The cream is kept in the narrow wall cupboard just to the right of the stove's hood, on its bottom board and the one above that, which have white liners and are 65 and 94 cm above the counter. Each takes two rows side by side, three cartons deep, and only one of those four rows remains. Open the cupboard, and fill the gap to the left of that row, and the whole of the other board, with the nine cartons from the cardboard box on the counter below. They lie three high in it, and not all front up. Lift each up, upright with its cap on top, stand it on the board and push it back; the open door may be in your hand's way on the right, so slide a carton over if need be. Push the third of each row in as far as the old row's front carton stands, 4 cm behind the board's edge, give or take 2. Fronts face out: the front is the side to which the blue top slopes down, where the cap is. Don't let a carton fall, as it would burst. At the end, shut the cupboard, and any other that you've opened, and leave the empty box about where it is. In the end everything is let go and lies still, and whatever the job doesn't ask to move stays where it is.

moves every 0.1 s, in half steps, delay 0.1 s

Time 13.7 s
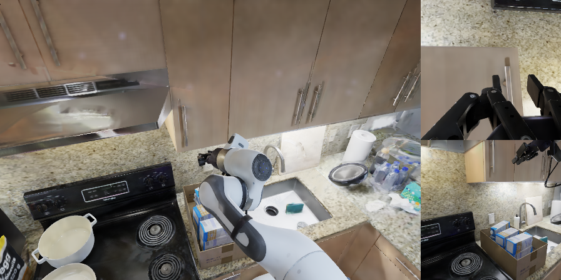C535 R491638435453541578414498449038e557633278

R476456527518490505500
R493482519508494500500
R499492513
R500494508
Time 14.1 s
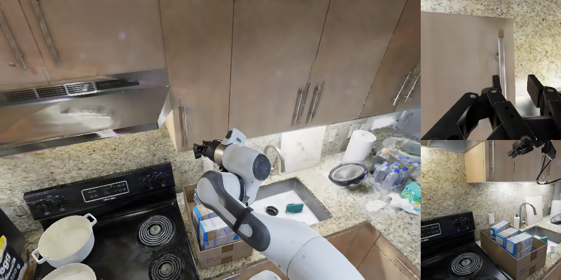C535 R488633437449535579416499446038e561632283

R498496509
R498496507
R497498505
R497500503
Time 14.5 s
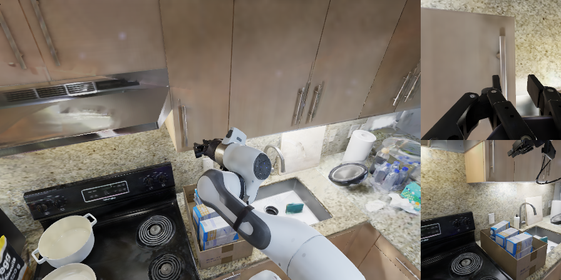C535 R488633438449534579416500445038e561631283

hold
hold
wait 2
R484500523
R468500548
